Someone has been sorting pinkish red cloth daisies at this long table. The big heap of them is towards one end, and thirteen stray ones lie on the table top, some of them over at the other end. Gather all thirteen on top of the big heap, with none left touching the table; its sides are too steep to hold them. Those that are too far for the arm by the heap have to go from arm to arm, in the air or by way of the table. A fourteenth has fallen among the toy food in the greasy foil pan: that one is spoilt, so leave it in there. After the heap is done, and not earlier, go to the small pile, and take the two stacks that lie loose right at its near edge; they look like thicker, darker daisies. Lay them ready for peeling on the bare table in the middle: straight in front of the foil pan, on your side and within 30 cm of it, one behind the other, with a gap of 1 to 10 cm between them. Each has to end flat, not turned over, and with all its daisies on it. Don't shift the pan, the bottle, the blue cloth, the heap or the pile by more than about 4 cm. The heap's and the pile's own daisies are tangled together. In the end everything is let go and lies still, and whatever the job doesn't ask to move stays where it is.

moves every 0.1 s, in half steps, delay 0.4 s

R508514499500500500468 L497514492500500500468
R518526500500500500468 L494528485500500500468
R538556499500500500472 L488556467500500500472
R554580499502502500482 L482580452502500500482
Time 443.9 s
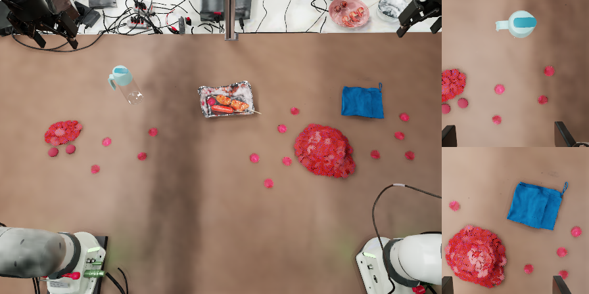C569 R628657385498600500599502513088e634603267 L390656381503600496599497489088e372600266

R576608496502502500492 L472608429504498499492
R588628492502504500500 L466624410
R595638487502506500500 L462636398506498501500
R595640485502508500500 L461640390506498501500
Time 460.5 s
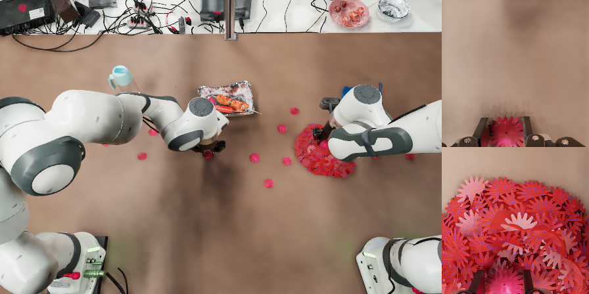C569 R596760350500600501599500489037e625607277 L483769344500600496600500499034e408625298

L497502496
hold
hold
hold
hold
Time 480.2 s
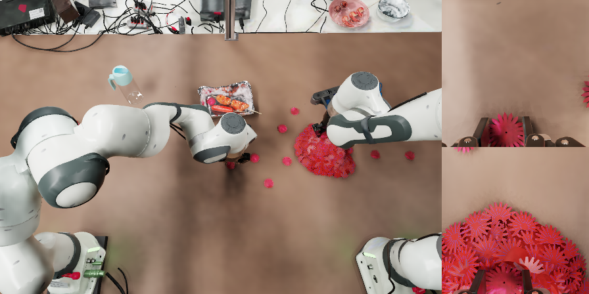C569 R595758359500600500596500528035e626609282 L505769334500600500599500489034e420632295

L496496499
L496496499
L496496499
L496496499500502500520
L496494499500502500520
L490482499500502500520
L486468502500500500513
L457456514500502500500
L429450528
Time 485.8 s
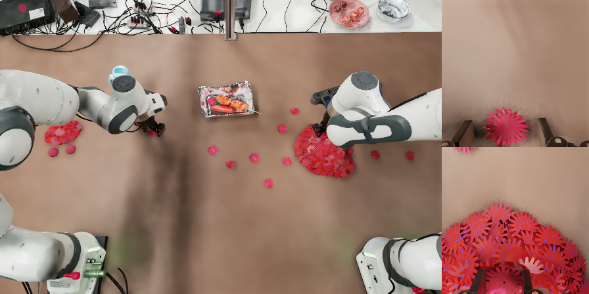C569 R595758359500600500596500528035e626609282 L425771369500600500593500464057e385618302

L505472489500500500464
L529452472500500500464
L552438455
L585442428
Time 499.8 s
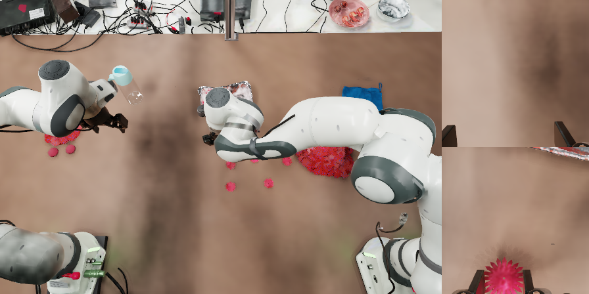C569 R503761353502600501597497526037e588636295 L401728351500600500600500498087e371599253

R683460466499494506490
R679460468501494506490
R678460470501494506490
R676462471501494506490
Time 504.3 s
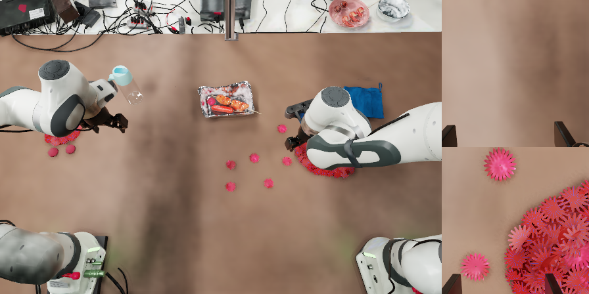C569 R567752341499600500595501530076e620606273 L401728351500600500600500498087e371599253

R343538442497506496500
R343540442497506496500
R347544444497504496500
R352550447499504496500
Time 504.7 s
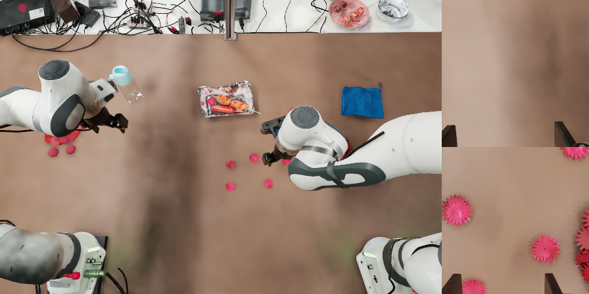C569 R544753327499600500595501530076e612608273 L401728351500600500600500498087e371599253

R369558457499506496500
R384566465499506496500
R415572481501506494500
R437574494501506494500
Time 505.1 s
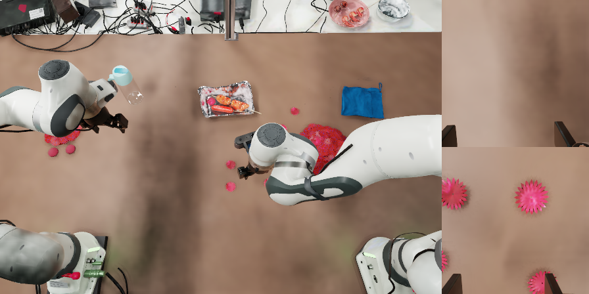C569 R522756316498600500595502531076e603613277 L401728351500600500600500498087e371599253

R460568505503506494500
R473560510503506494500
R481546513503506496500
R483538512504504497500
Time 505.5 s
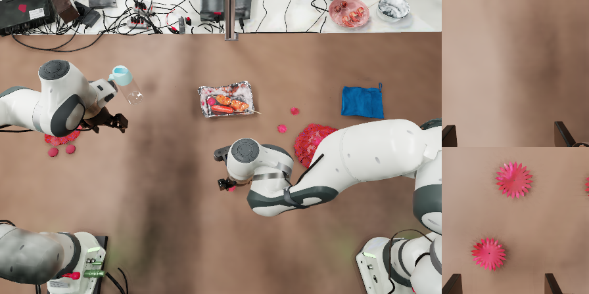C569 R510762309498600498595503530076e595618280 L401728351500600500600500498087e371599253

R485528512504504497500
R485524512506504497500
R487522512506504497500
R487522510506504497500
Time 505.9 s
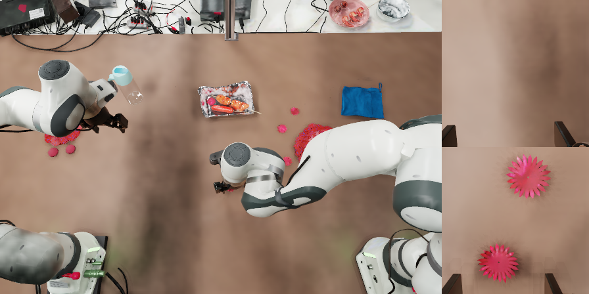C569 R507768308499600497595502530076e591623282 L401728351500600500600500498087e371599253

R489522510504504497500
R489522510504504497500
R491520507
R493514505
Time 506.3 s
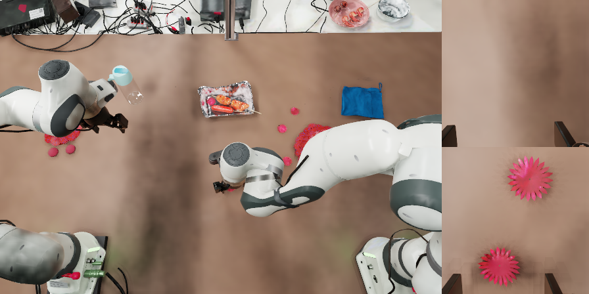C569 R507768309499600498595501530076e590624283 L401728351500600500600500498087e371599253

R494508503
hold
hold
R502494500
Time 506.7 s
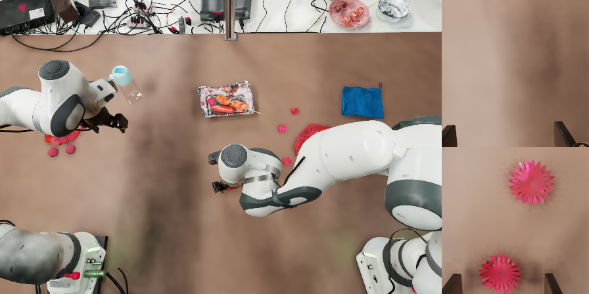C569 R506770310500600499596500529076e589625283 L401728351500600500600500498087e371599253

R504496499
R504496499
R504496499
R504496499
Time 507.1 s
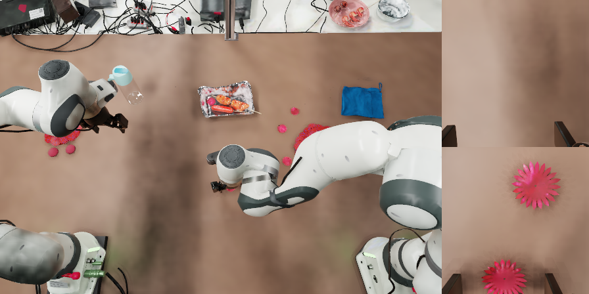C569 R505771310500600499596500528076e588626283 L401728351500600500600500498087e371599253

R504496499
R504496499
R504496499
R504496499500500500460
R504496499500500500460
R504496499500500500460
R506496497500500500460
R506496497500500500460
R506496497500500500460
R510484499500500500464
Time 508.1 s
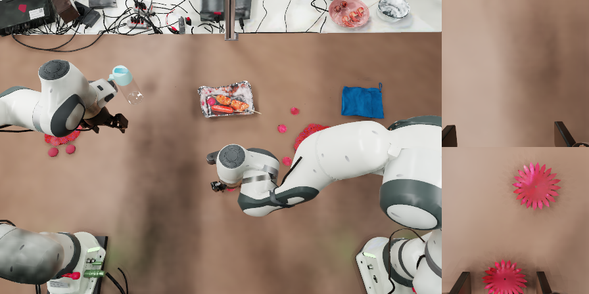C569 R505771310500600499596500528057e588626283 L401728351500600500600500498087e371599253

R512470500500500500464
R536450513500500500464
R559436522
R599434535
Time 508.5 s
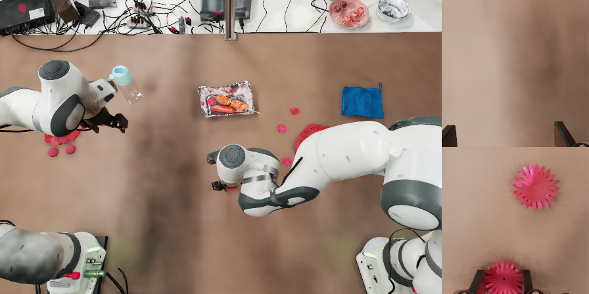C569 R505771310500600500596500528036e588626283 L401728351500600500600500498087e371599253

R631438545
R658450554
R669460556
R669466556
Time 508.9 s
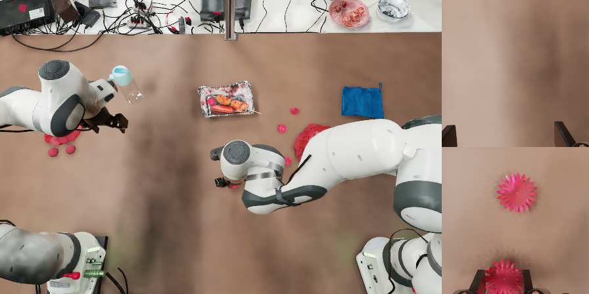C569 R511764314500600501596499527036e594620281 L401728351500600500600500498087e371599253

R663470555499496506490
R659470556501496506490
R655470558501496506490
R654470562503496506490
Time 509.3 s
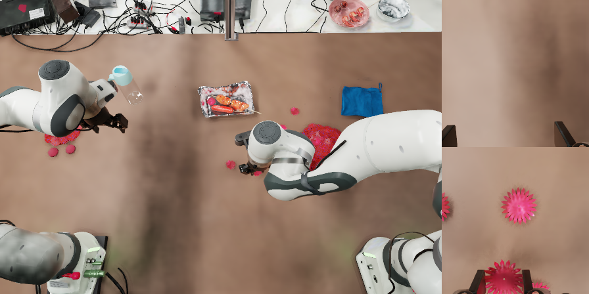C569 R533758323503600500596497526036e605613278 L401728351500600500600500498087e371599253

R654470566503496508490
R653470571503494508490
R653472573505494507490
R642482570505494505490
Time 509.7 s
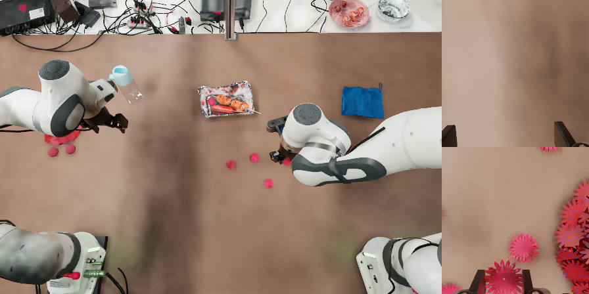C569 R562754334503600498597497526036e617607273 L401728351500600500600500498087e371599253

R632492565505494505490
R602510553503496506490
R577526546503496506490
R543536535503494506490
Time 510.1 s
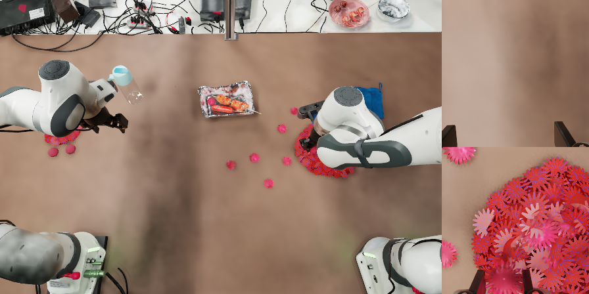C569 R588751344503600498597498526036e624604270 L401728351500600500600500498087e371599253

R518544530503494506490
R501542524503494506490
R495536523505494505490
R493526523504494503490
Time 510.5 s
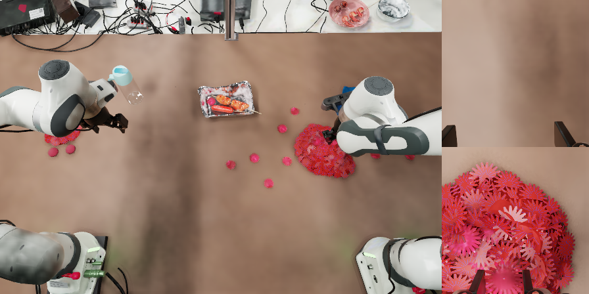C569 R603752349503600498597498526036e628604270 L401728351500600500600500498087e371599253

R495516525504494503490
R495512525504494503490
R495508525504494503490
R495508525504494503490
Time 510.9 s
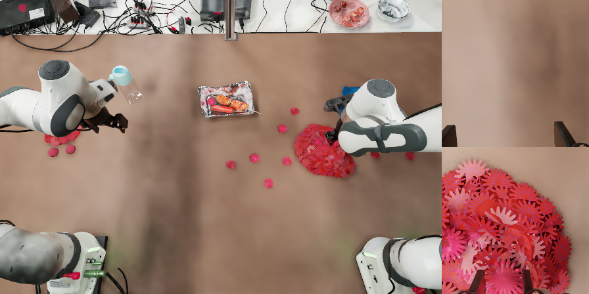C569 R605756349501600498597499526036e628605273 L401728351500600500600500498087e371599253

R495508525504496503490
R497510521
R498508516
R498506512
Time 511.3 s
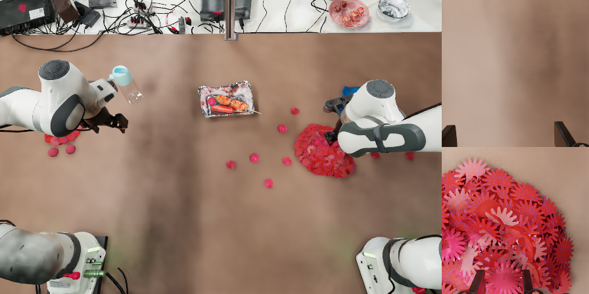C569 R605757349501600498596499526036e628606274 L401728351500600500600500498087e371599253

R497502508
R497500504
hold
hold
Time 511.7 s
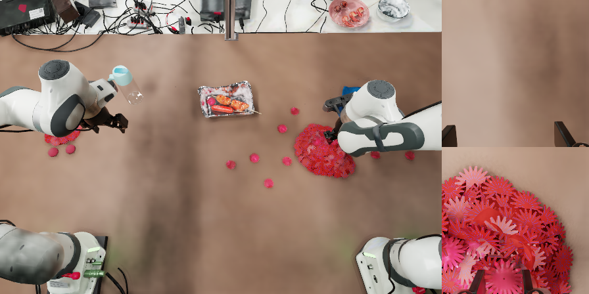C569 R605758351500600500596500528036e628606276 L401728351500600500600500498087e371599253

R499498496
R499498496
R499498496
R499498496
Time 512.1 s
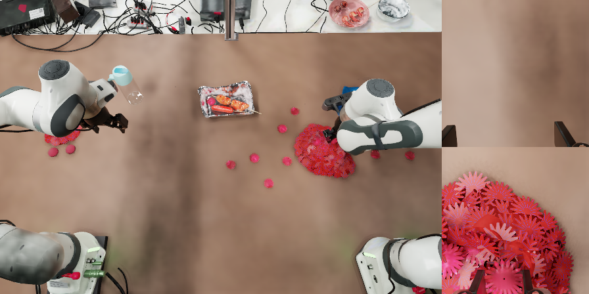C569 R604758353500600500596500528036e628607277 L401728351500600500600500498087e371599253

R499498496
R499498496
R499498496
R499496496500500500518
R499496496500500500518
R493482495500500500518
R487468494500500500511
R456458486
R426452477
R389462470498500498522
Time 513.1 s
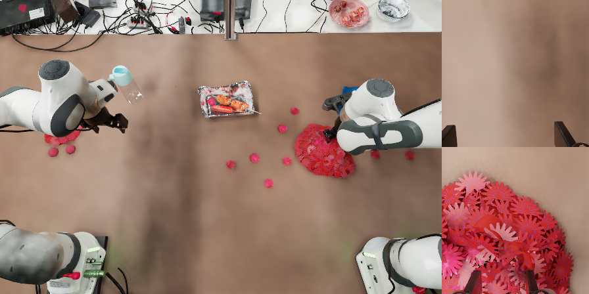C569 R604758353500600500596500528048e628607277 L401728351500600500600500498087e371599253

R364474466498502498522
R352490465498504498518
R350502467498504498508
R353514473
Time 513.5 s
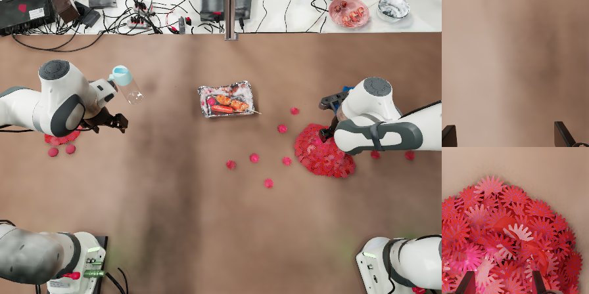C569 R598754352499600500596501529056e627606274 L401728351500600500600500498087e371599253

R356522477497504496500
R354528479497504496500
R352532481497504496500
R350532482497504494500
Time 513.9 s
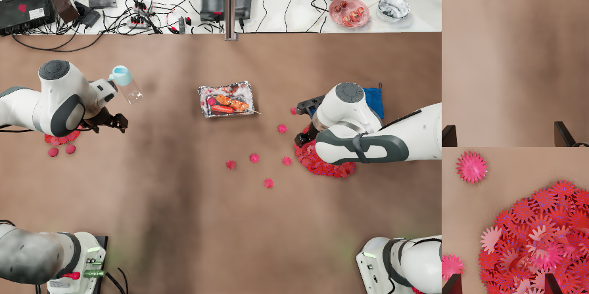C569 R573751345498600501595502530076e621606273 L401728351500600500600500498087e371599253

R349532484497504494500
R347532484497504494500
R347532484497506496500
R349538486497506496500
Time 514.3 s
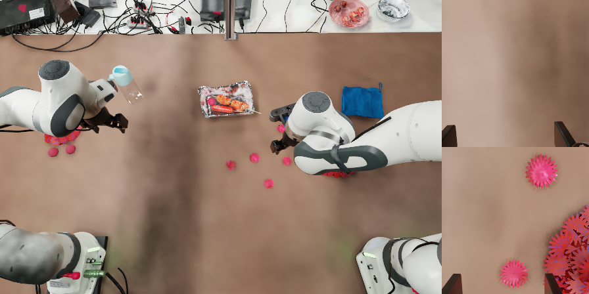C569 R554753340498600501595502530076e615609276 L401728351500600500600500498087e371599253

R349544486497506496500
R367554489499504494500
R382562493499504494500
R413568501501504494500
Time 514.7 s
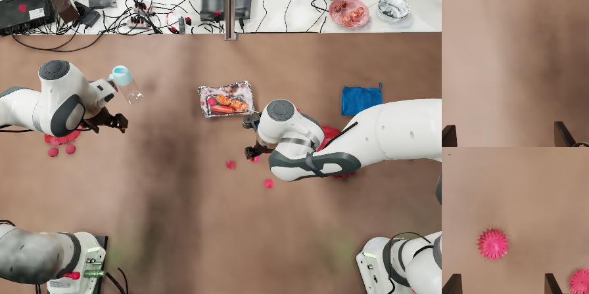C569 R532755336498600500595502530076e606614282 L401728351500600500600500498087e371599253

R439568508501506494500
R466562515501506494500
R480552517501504494500
R488538518503504496500
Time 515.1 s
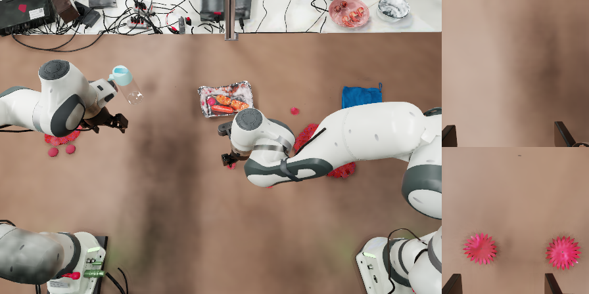C569 R512760331498600499595503530076e596622286 L401728351500600500600500498087e371599253

R492528515503504496500
R496520513503504496500
R495516511503504496500
R497514510505504495500
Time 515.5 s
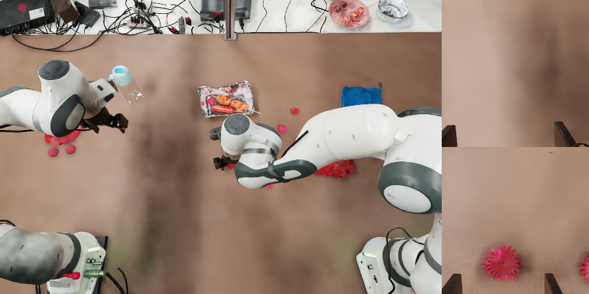C569 R507768331498600498595502530076e591628289 L401728351500600500600500498087e371599253

R497514508505504495500
R499514508503504496500
R499514508503504496500
R499512508
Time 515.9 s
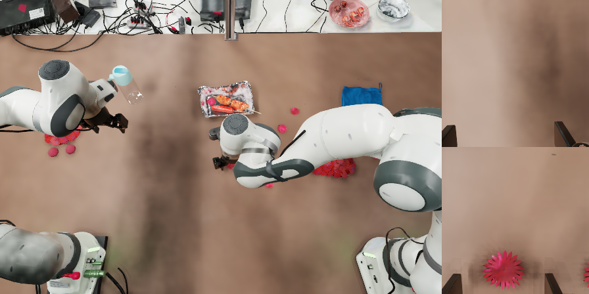C569 R506769331498600498596502529076e590630290 L401728351500600500600500498087e371599253

R499508506
R500504502
hold
hold
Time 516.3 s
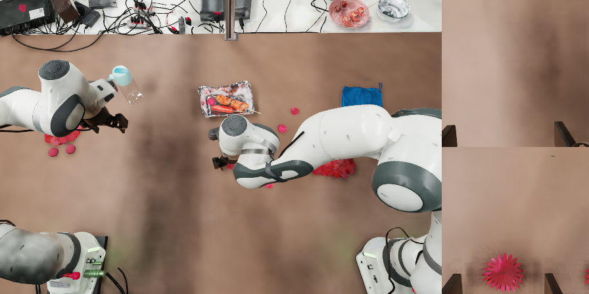C569 R506770332499600499596501529076e589630290 L401728351500600500600500498087e371599253

hold
hold
hold
R502498498500500500460
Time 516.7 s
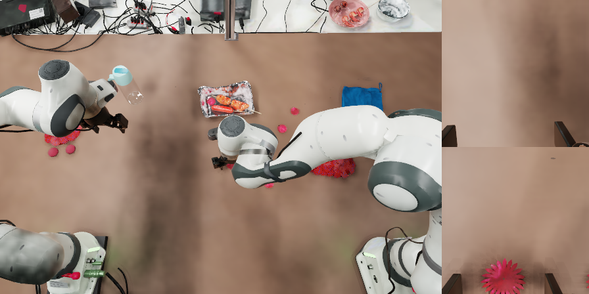C569 R506771332500600500596500528076e588632291 L401728351500600500600500498087e371599253

R502498500500500500460
R502498500500500500460
R502498498500500500460
R502498500500500500460
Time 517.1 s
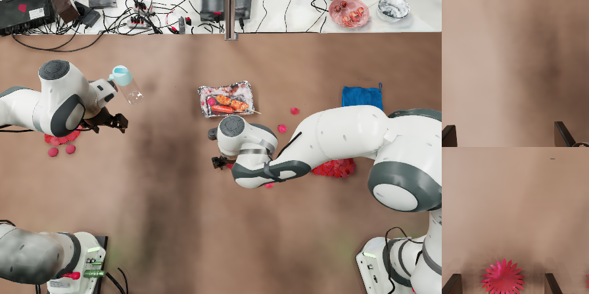C569 R506771332500600500596500528074e588632291 L401728351500600500600500498087e371599253

R502498500500500500460
R506482499500500500464
R510468501500500500465
R539446503500500500465
